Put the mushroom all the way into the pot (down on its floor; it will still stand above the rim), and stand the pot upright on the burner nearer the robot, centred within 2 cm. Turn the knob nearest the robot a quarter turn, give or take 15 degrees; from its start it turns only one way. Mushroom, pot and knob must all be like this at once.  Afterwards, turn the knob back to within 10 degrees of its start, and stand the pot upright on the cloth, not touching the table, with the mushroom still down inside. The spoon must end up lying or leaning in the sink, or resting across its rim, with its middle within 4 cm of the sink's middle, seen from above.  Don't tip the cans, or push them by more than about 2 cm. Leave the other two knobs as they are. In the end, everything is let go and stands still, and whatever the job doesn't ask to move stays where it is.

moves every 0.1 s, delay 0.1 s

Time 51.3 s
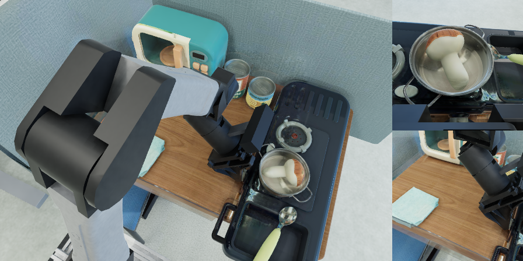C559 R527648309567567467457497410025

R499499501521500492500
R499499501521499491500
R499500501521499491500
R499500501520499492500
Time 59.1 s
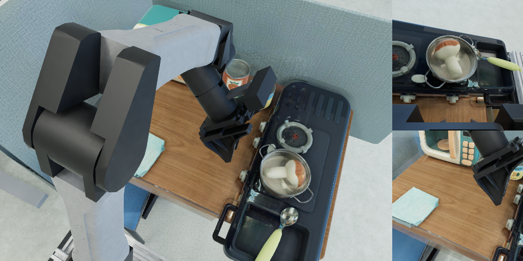C559 R521628312553574458458480412035

R515482471521498505500
R517491470518497505500
R514498472514495505500
R509501477511494504496
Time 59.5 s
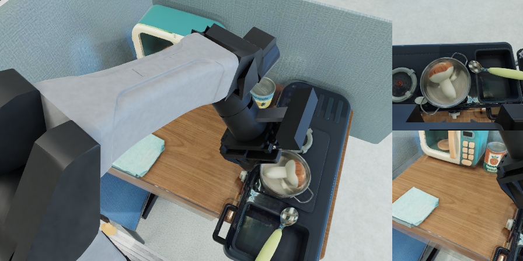C559 R530623304551582475454502411035

R505501482509494503500
R504500486508495502500
R503500488507495502500
R501499490506496501500
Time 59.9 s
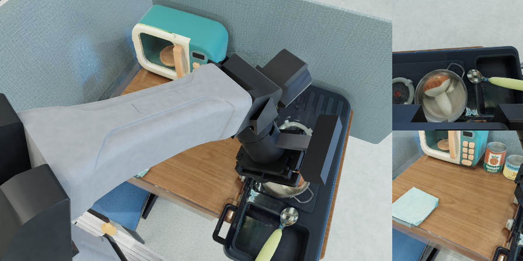C559 R535624300550585484455510411031

R500498490505496501500
R501497491505497500500
R502497491505498499500
R501498491505498499500
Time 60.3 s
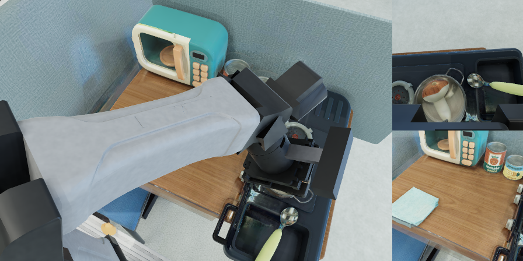C559 R537625298549586488456513411031

R499498492504498499500
R497497493502498499500
R496496495
R496496495
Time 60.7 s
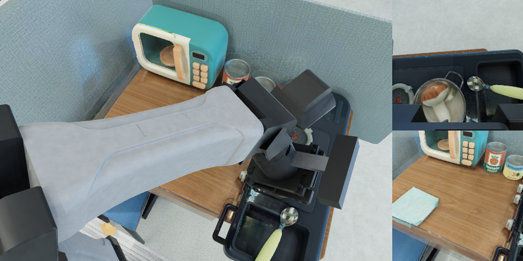C559 R537625297549587490456515412031

R496496495
R496496495
R497496496
R499498497
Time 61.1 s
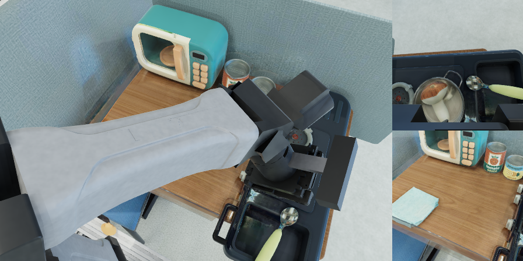C559 R537624296550586492457517411031

hold
hold
hold
hold
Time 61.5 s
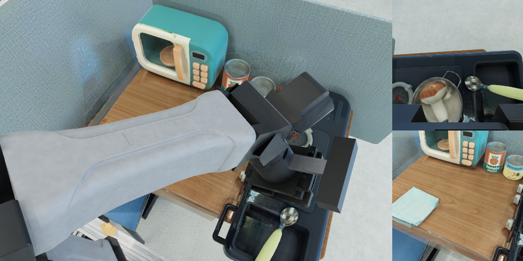C559 R536624296550586492457516411031

hold
R505509498
R509517496
R509522493
R506523493498499503500
R504524497498499504500
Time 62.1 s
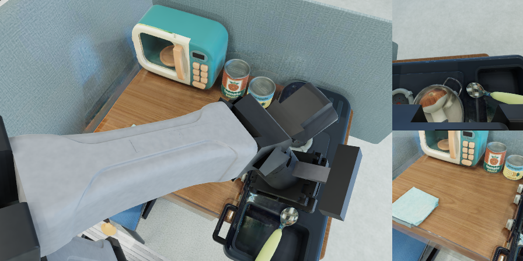C559 R540627294554584493457520412031

R501524499498498505500
R500522500498499505500
R500521500498499504500
R500520501498500504500
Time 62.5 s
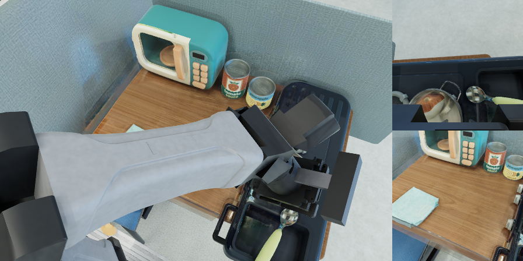C559 R542631295553584494458520412031

R499520500497500504500
R500520500497500504500
R500517500498500504500
R499514499498500504500
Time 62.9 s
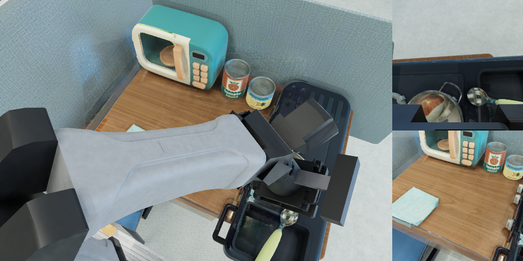C559 R542633295553585494458520411031

R498512499498500504500
R498512499498500503500
R498512499498500503500
R498511499498500503500
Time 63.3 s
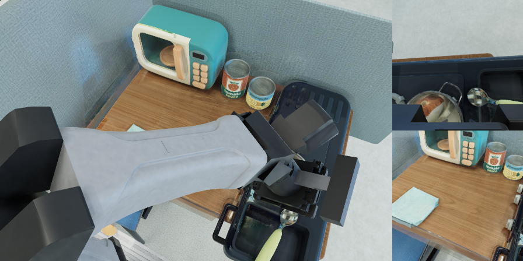C559 R542634295552585494458519411031

R498509499498500503500
R499505499
hold
hold
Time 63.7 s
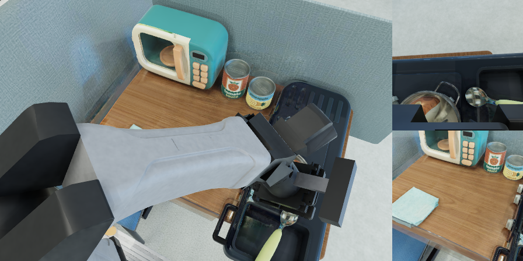C559 R542637295550586492457517411031

hold
hold
R500500500500500500470
R500500500500500500470
R500499500500500500485
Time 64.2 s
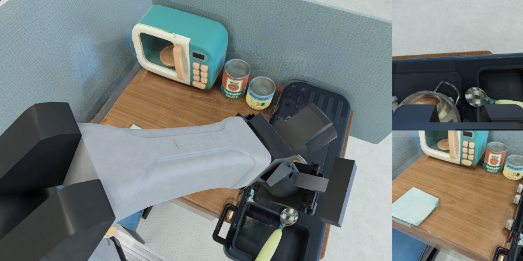C559 R542637295550586492457517411006

R501499500500500500495
R501499500500500500495
R501499500500500500495
R503482502
R505465503
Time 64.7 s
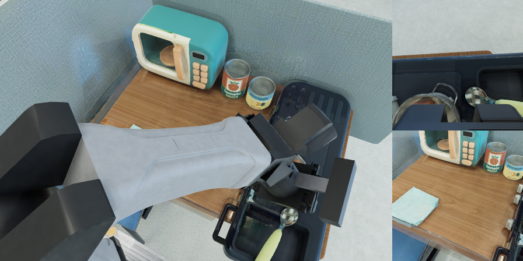C559 R540636294548587491457515411006

R495465509501496497495
R487471517504491493495
R477480515503490494495
R467486516503488496495
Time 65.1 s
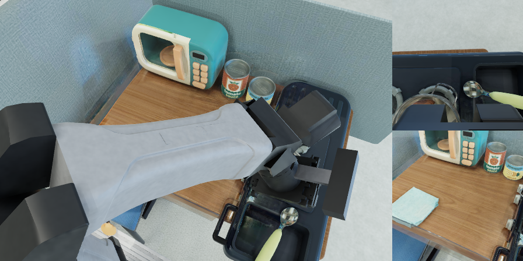C559 R537630296548587493462514409006

R462492515502487497495
R458495515502486498495
R457495516503486497495
R458495516503486497495
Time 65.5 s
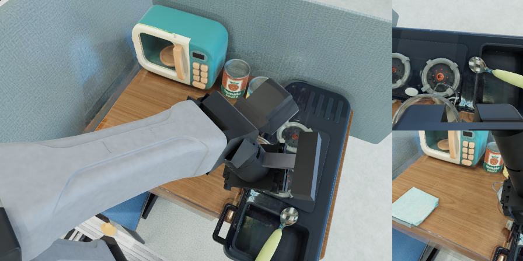C559 R524630300549587500476514404006

R458496515503487497495
R459498515503487498495
R459499514503488498495
R460499513503489497495
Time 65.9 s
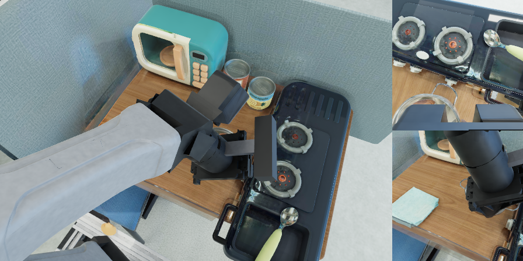C559 R509631305547588509493514401006

R461500513504490497495
R461501513504491497495
R462502513504491498495
R462503513504491498495
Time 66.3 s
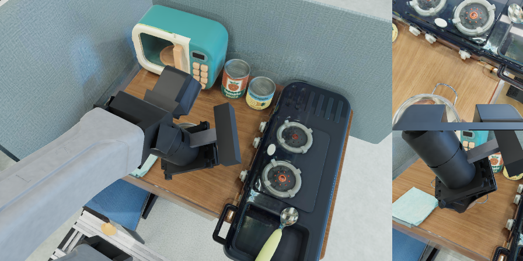C559 R495634309545588516509514401006

R463504513504491498495
R463504513504491498495
R463506514504491498495
R465507514505492498495
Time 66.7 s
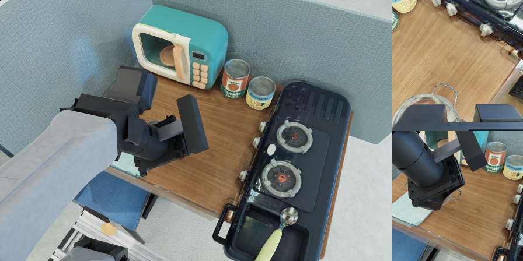C559 R482636313542588523525514404006

R469509513504493498495
R479507508503496499495
R489511505
R495514504503501499495
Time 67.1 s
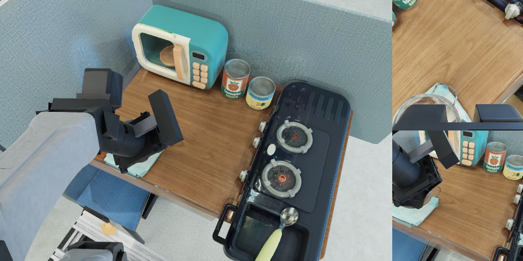C559 R473639317540587529533516407006

R496516502
R497514501
R497511502
R497509502
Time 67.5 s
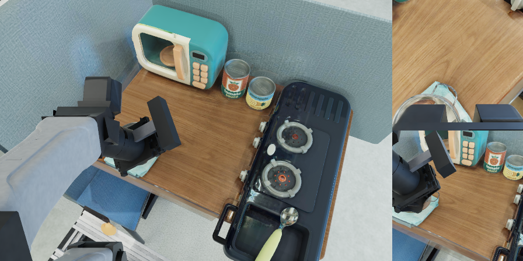C559 R473645317541587528532515407006

R497508502
R498508502
R498508502
R498506501
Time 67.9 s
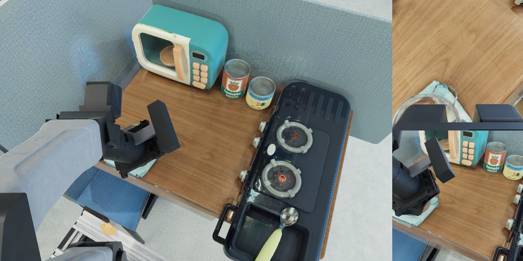C559 R472648317541587528532515407006

R498503501
R498500502
R499499503
R499499503
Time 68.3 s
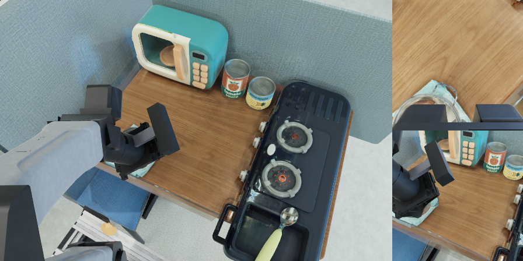C559 R472649317541587528532515407006

R499499502
hold
hold
hold
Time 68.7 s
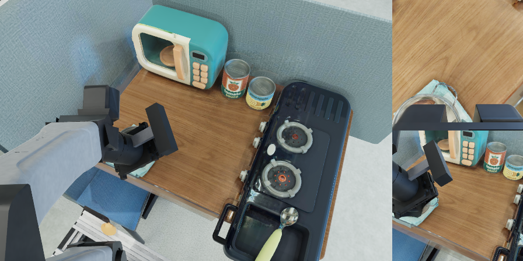C559 R472649317542586529532516407006

hold
hold
R500499500501499500521
R500499500501499500521
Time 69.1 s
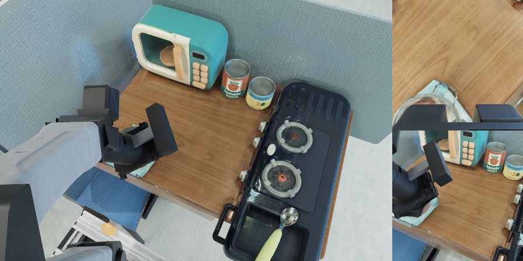C559 R472649317542586529532516407008

R500499500500499500518
hold
hold
hold
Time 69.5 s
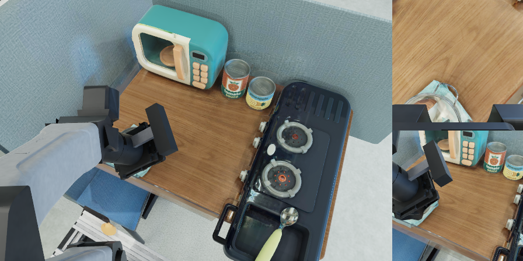C559 R472649317542586530532517407026

hold
R500484503
R501468506
R502452510503500500513
R504443514507500500513
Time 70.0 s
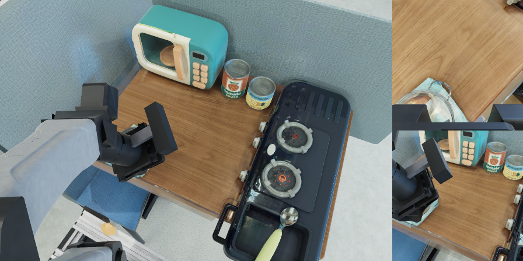C559 R472642315542587526533512406034

R510442505506500501540
R516443499504500501534
R513460502503500501522
R505478506503499501500
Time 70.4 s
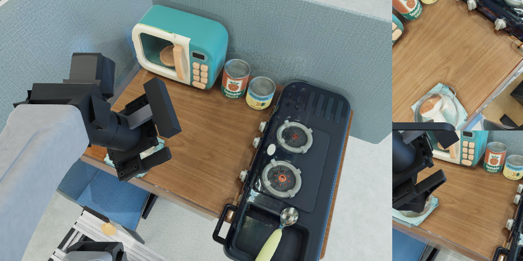C559 R476625314543586529532516407075

R500492505
R500496503
R500495504
R500495504
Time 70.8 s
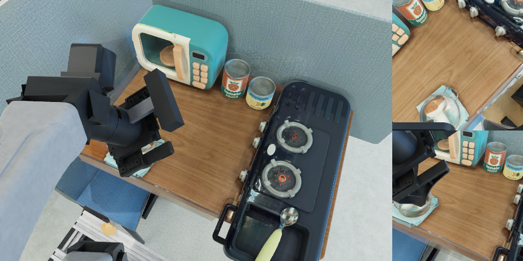C559 R476624315542586530533516407075

R500496504
R500498503
hold
hold
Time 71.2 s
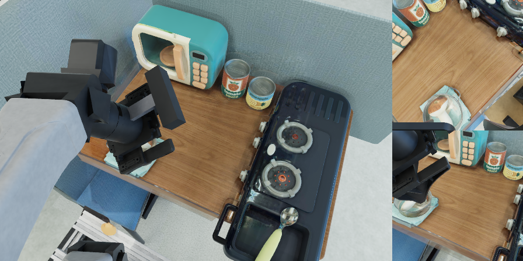C559 R476623316541586531533517407075

hold
hold
hold
hold
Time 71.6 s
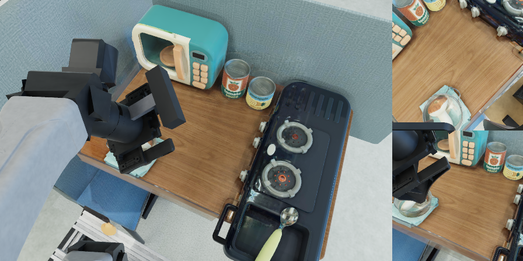C559 R476623316541586530533517407075

hold
hold
hold
hold
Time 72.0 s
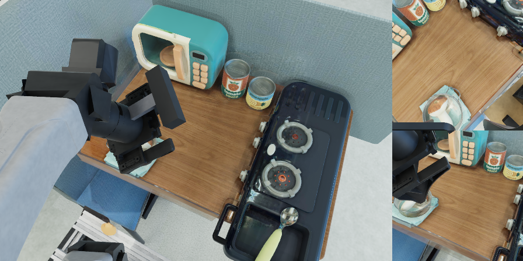C559 R476623316541586530533517407075

hold
hold
hold
hold
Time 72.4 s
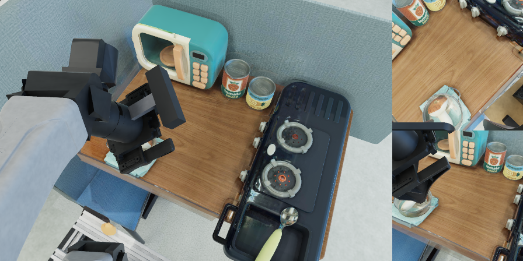C559 R476623316541586530533517407075

hold
hold
hold
hold
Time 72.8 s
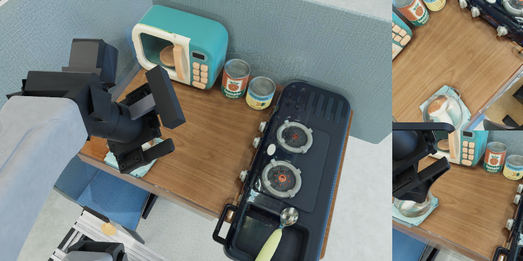C559 R476623316541586530533517407075

done
